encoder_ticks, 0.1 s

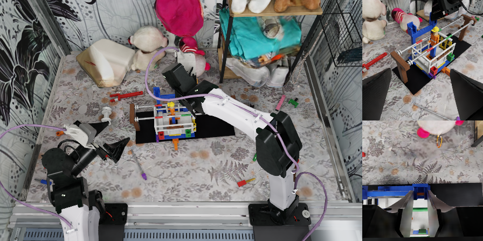R joints 45 112 95 -28 32 28, 410 6 179, 81 6 -59, 8 -100 0, 20. L joints 16 16 16 1 55 -3, 211 221 234, 78 -62 1, -62 -78 0, 89. Camera -157 -10 963, 49 3 -87, 1 -100 -3
2562,3320,3134,1730,2411,2363,20,2233,2225,2235,2059,2678,2009,89

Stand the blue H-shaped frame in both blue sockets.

2561,3320,3128,1736,2405,2360,0,2233,2225,2235,2059,2678,2009,90
